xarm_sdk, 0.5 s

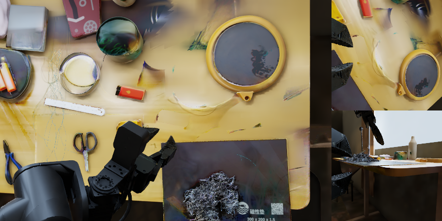R 43 -101 4, 61 78 -9, -3 -8 -100, 31. L 276 168 90, 43 -24 -87, -45 -89 2, 31. Camera 300 -2 863, 4 21 -98, 1 -98 -21
right.set_servo_cartesian([43.4, -100.8, 4.2, -95.0, -1.5, -37.9])
right.set_gripper_position(275)
left.set_servo_cartesian([275.8, 168.0, 90.4, 178.4, -29.5, -26.2])
left.set_gripper_position(277)

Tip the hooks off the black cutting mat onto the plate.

right.set_servo_cartesian([46.2, -99.9, 3.2, -93.8, -0.1, -37.2])
right.set_gripper_position(271)
left.set_servo_cartesian([278.4, 228.2, 107.4, 180.1, -31.8, -40.2])
left.set_gripper_position(270)
